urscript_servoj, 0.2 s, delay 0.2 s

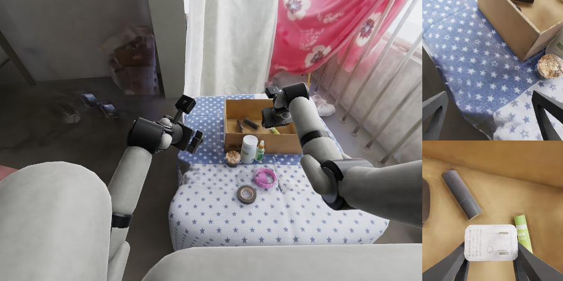R joints -25 -4 2 -72 -15 63 -22, 681 -176 65, 51 11 -85, 19 -98 -1, 40. L joints 6 23 -8 -136 -7 68 -36, 545 118 135, 61 -41 -67, -57 -82 -2, 89. Torso joints 317. Base. Camera 65 62 597, 70 -2 -71, -2 -100 1
servoj([-0.4349, -0.0702, 0.0433, -1.2492, -0.2548, 1.1069, -0.3779]) # right
rq_move(142) # right
servoj([0.0971, 0.3983, -0.1349, -2.3740, -0.1202, 1.1905, -0.6244]) # left
rq_move(2) # left
set_torso([0.317])
set_base([0.000, 0.000, 0.0000])

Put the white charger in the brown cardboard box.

servoj([-0.4437, -0.0911, 0.0648, -1.1667, -0.2664, 1.0404, -0.3667]) # right
rq_move(159) # right
set_base([0.000, 0.000, -0.0003])
